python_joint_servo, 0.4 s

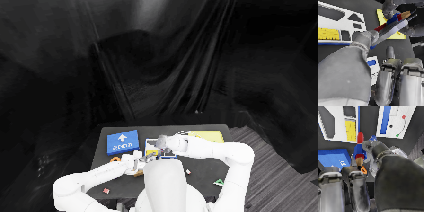R joints 98 -36 -10 107 -110 27 -4, 433 3 232, 20 -6 -98, -66 -74 -9, 19, tips -43 -83 196, -42 -109 196, -22 -77 99, -3 -78 93, 16 -85 82. L joints 96 -61 -29 115 131 -28 -16, 396 40 219, 75 -64 -16, -66 -75 -7, 28, tips -49 73 197, -49 111 196, -28 75 100, -8 77 94, 9 86 86. Camera -46 25 1231, 66 -2 -75, -7 -100 -3
right.servo_j([1.705, -0.633, -0.177, 1.861, -1.922, 0.477, -0.077])
right.gripper.move(0.019)
right.move_thumb(-0.043, -0.083, 0.196)
right.move_index(-0.042, -0.109, 0.196)
right.move_middle(-0.022, -0.077, 0.099)
right.move_ring(-0.003, -0.078, 0.093)
right.move_little(0.016, -0.085, 0.082)
left.servo_j([1.669, -1.061, -0.512, 2.015, 2.290, -0.483, -0.280])
left.gripper.move(0.028)
left.move_thumb(-0.049, 0.073, 0.197)
left.move_index(-0.049, 0.111, 0.196)
left.move_middle(-0.028, 0.075, 0.100)
left.move_ring(-0.008, 0.077, 0.094)
left.move_little(0.009, 0.086, 0.086)

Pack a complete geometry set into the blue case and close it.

right.gripper.move(0.000)
left.servo_j([1.653, -0.980, -0.495, 1.950, 2.322, -0.470, -0.281])
left.gripper.move(0.029)
